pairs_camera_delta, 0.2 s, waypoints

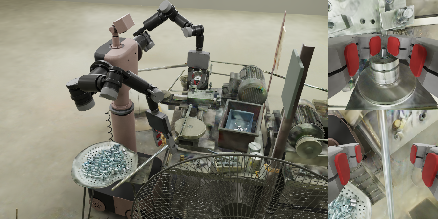R 14 226 1775, 23 79 56, 65 31 -70, 106. L 230 -167 2163, 0 82 57, -94 -19 28, 11. Camera 1318, 0 -83 -56

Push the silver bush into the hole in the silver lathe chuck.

R: position x=+1 y=+0 z=+1 rotation rx=+0.0 ry=-0.1 rz=-0.1 | L: position x=+2 y=-1 z=+2 rotation rx=-0.5 ry=+0.4 rz=+0.4 grip=-1
